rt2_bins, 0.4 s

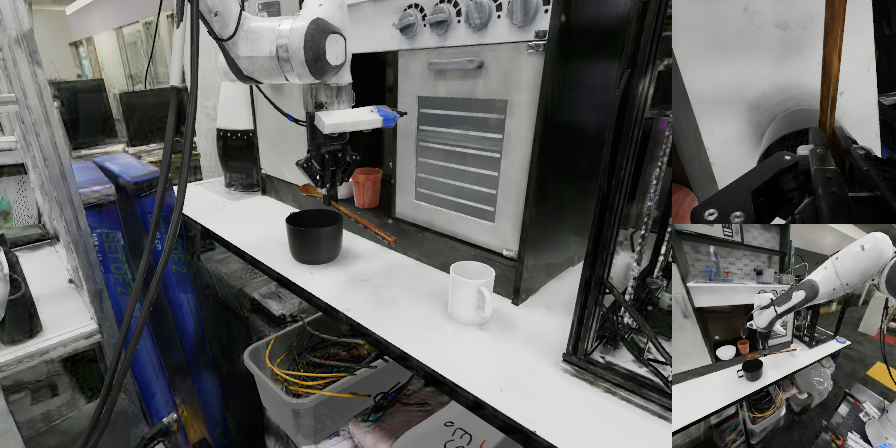R 606 212 153, 1 2 -100, -95 32 0, 11. Camera 56 -327 398, 67 65 -36, 68 -73 -3

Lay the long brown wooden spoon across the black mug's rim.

0 136 164 125 128 128 127 254
